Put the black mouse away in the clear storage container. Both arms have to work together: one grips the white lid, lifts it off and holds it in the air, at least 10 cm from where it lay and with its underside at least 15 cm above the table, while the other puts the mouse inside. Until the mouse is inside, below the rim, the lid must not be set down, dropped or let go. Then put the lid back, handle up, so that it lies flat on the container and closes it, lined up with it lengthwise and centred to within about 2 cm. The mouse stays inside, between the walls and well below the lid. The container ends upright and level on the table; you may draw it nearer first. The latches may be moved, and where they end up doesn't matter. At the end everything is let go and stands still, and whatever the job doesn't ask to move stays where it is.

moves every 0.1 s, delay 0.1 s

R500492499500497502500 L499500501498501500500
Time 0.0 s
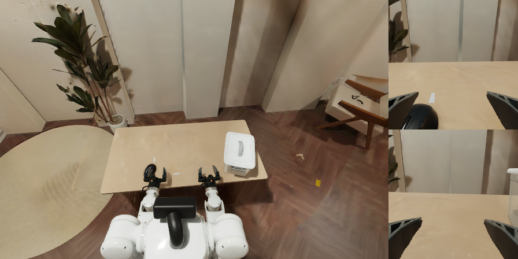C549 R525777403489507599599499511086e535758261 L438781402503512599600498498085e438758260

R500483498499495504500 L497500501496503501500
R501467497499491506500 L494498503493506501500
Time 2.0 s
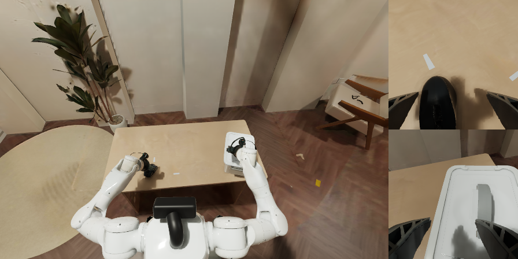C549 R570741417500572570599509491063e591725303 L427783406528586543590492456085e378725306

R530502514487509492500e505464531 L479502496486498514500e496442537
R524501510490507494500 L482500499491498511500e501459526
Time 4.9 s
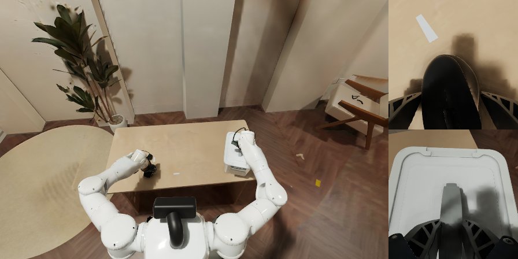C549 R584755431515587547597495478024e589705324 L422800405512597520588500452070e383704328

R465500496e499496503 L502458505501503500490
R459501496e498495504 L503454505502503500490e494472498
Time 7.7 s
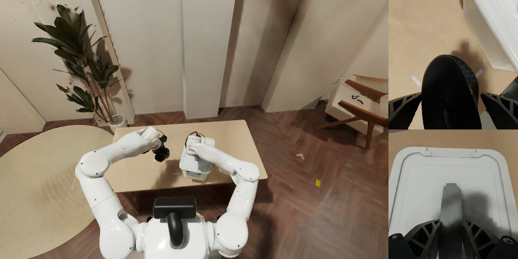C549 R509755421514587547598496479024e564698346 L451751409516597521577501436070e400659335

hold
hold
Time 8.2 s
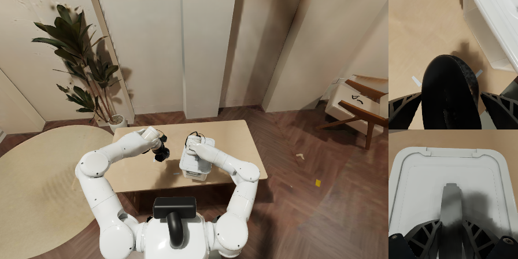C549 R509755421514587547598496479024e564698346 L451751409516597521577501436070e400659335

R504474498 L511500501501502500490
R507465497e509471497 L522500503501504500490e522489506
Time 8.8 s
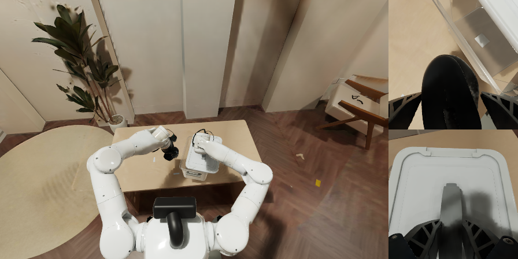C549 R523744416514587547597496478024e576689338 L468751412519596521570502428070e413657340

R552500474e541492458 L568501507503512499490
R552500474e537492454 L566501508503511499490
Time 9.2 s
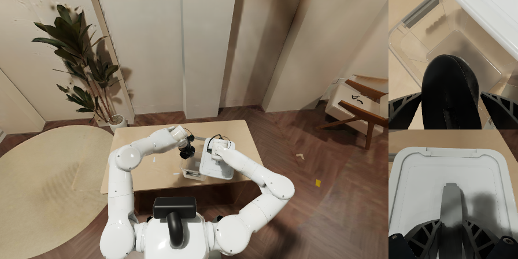C549 R544743406514587547598496479024e592687322 L495751414523595522557505418070e431661346

R533500483 L545501506502507499490
R523500489 L531500504501505499490
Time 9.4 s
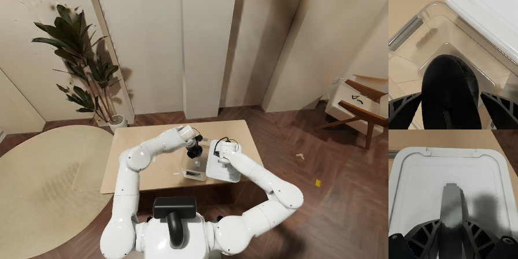C549 R553744401514587547598496478024e597687314 L507751415525594521551505414070e440664347

R509500495 L513500504e516502498
R504499498 L504501501e508498498
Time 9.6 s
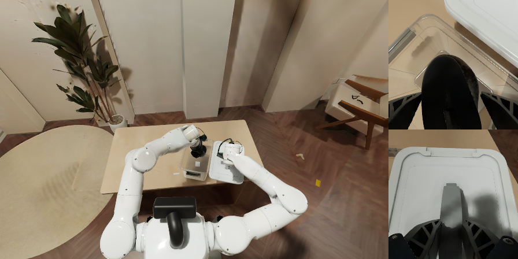C549 R557744400514587547598496478024e599688310 L512751416527594521549505413070e444666347

R499500500 L497500502
L499499501
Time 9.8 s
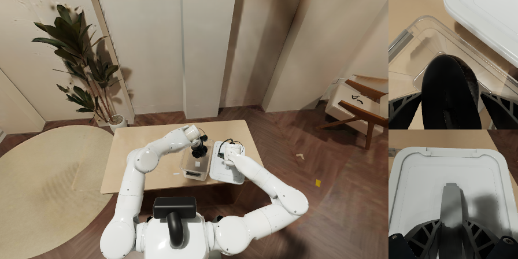C549 R557744399514587547598496478024e599688309 L513751416527594521549505413070e446666347

L499500501
hold
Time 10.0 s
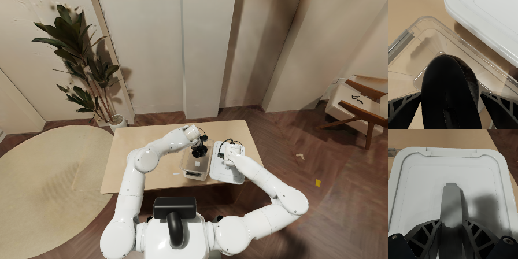C549 R557743399514587547598496479024e599688309 L513751416527594521549505413070e446666347

hold
L499511501
L499521501
L499539499
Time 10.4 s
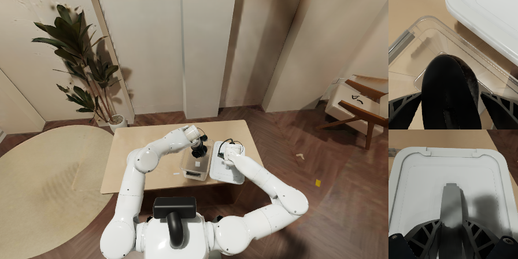C549 R557743400514587547598496479024e599688310 L512753417527594521549506413070e446667347

L500551499
L499560497
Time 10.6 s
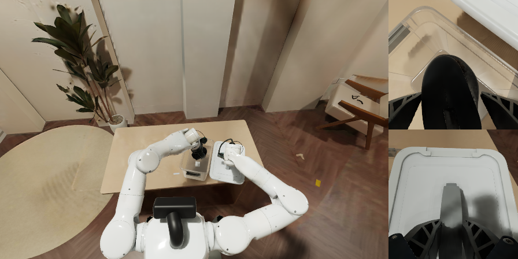C549 R557744399514587547598496479024e599688310 L512761417527594522549506413070e446671349

L499560497
L499559498
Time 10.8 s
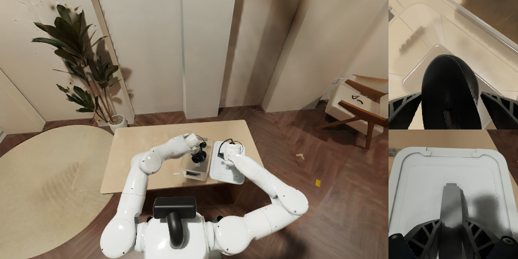C549 R557744399514587547598496479024e599688310 L512773417527594521549506413070e448678350

L500558498
L500548498
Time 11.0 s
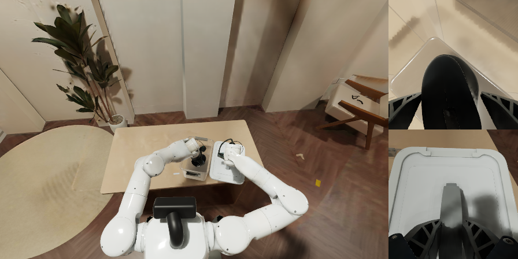C549 R557744399514587547598496479024e599688310 L512784417527594522549506413070e450686350

L500537497e504534498
Re500494498 L500523499e500525498
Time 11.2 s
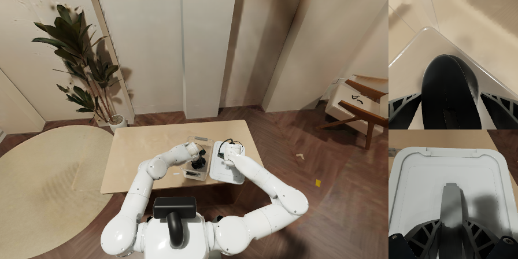C549 R557744399514587547598496479024e599687310 L512793417526594521548506413070e452693350

Re500494498 L502516497
L501507499500499500516
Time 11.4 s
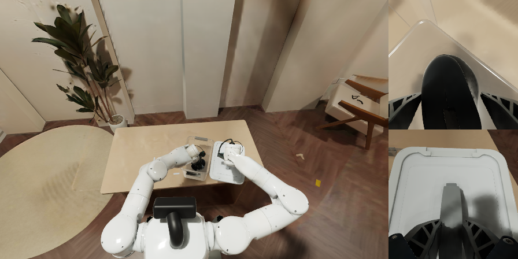C549 R557744400514587547598495479024e599687310 L512797417526594521549506413070e452697350

L501503499500500500516
L502501499499500500513
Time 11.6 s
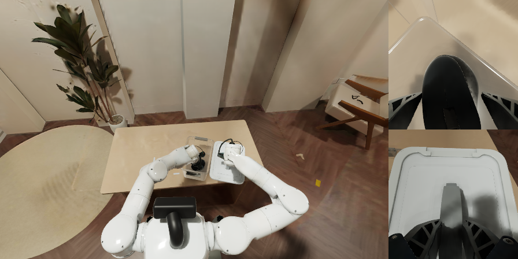C549 R557744400514587547598496479024e599686310 L512798417526594522549507413078e452698349

L501501498
L500501499
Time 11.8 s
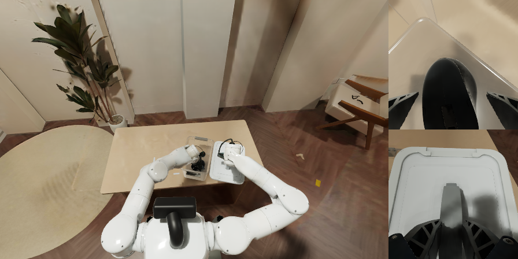C549 R557744399514587547598496479024e599686310 L512798417526594521549506413085e452699349

hold
hold
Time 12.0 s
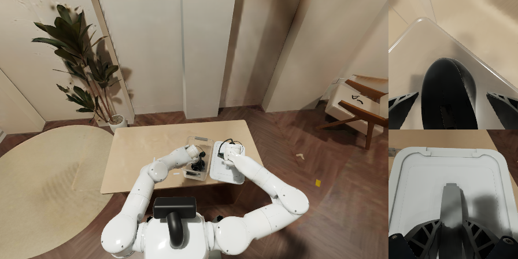C549 R557744400514587547598495479024e599686310 L512798417526594521549506413085e452699349

L500490500
L500480500
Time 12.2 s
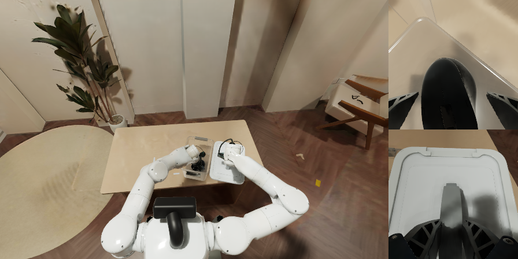C549 R557744400514587547598496479024e599686310 L512798416526594521549506413085e452698349

L501459501
L501446501
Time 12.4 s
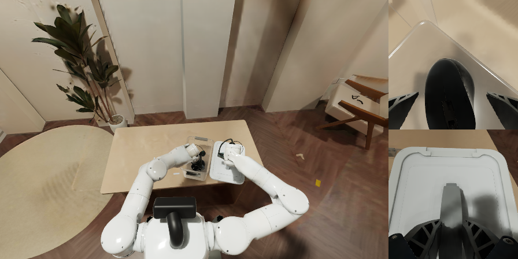C549 R557744400514587547598496479024e599686310 L512793416526594520549505413085e450694350

L502436502
L502434501e482461500
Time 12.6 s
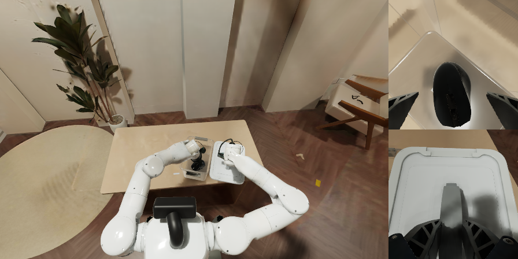C549 R557744400514587547598496479024e599686310 L512782416526595520549505413085e448686351

R492500504 L499433501e481462497
R484501507 L497433501
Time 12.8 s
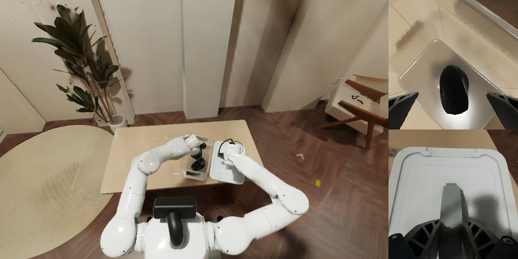C549 R557744400514587547598496479024e599686310 L511770416525595520549506413085e444679351

R470503514 L475449499501497499500
R460506519 L455465499501494499500
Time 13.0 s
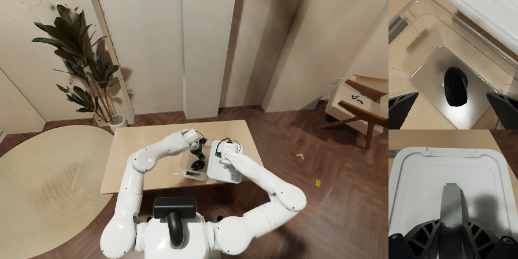C549 R552744402514587547598496479024e597686314 L509758416526594521550506414085e440672350

R451507522 L441485496500493500500
R450507523e466491543 L440494495500493500500
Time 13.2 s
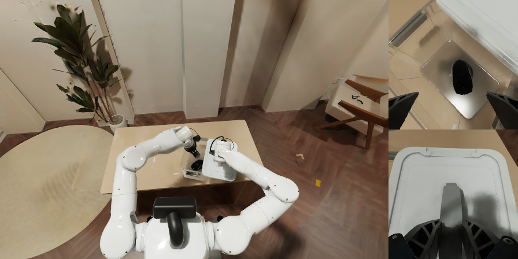C549 R543745406514587548598496479024e592685322 L499752416525594523554506416085e430667348

R449507524e461491541 L437500494500492500500e456483486
R450505526 L437500495500492500500e459485483
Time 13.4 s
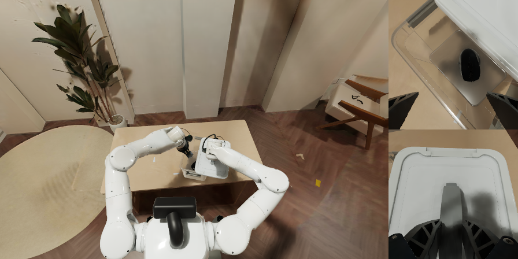C549 R532746410514587547598496479024e584684331 L487751415524594524559506419085e421663346

R453505524 L438500496500493501500
R456506522 L441500496500493500500
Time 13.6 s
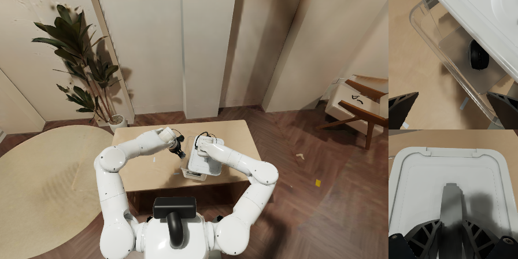C549 R522747415514587547598496479024e576683339 L474752414523594525563506423085e412661342

R468504516 L457499497500494500500
R478503511e477493511 L471499498500496500500
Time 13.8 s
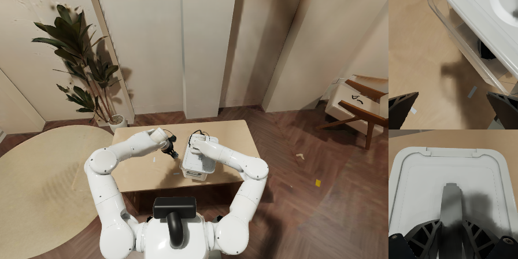C549 R513748419514587547598496479024e568683344 L463752414521594527567506426085e406660339

R492501506e489492505 L488499498
R499499503 L495500499e501495498
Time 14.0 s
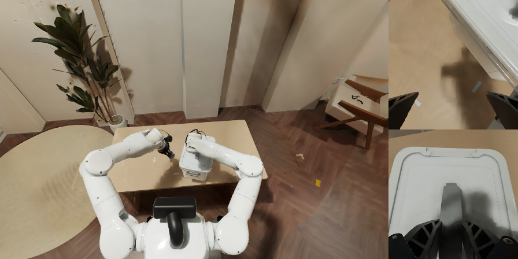C549 R509749421514587547598496479024e564682346 L458751413521594527568506427085e403660337

R503500501 Le504495500
hold
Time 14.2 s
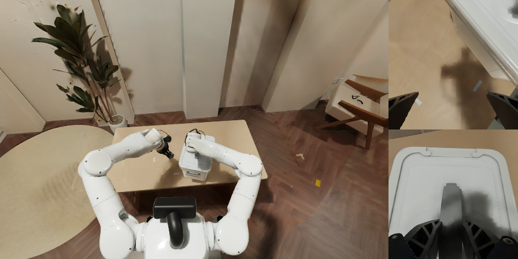C549 R509748421514587547598496479024e563681346 L458751413521594527569506427085e403659337

hold
hold
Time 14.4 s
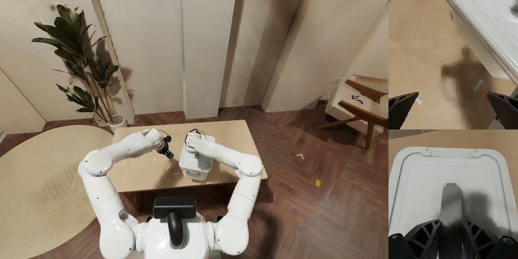C549 R509749421514587547598496479024e563682346 L458751413520594527568506427085e403659337

hold
R501507499
R501514499
R500517498
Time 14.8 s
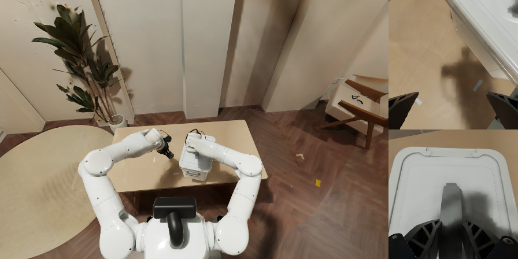C549 R510750422514587547598496479024e564682346 L458751413521594527568506427085e403658337

R499514499
R499511499e499497500
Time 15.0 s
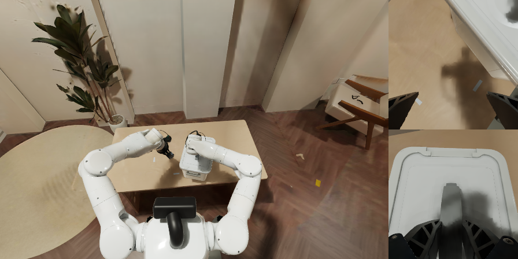C549 R510753421514587547598496478024e564683346 L458751413521594527568506427085e403658337

R499510498e499495500
R501506498
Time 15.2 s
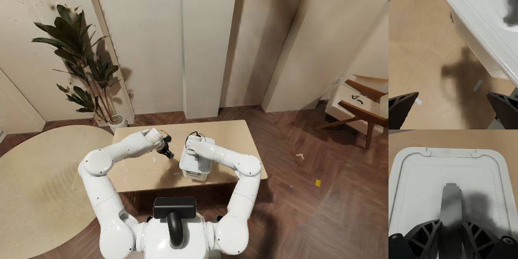C549 R510755421514587547598496479024e563683346 L458751413521594527568506427085e403658337

R500502499
R500501499
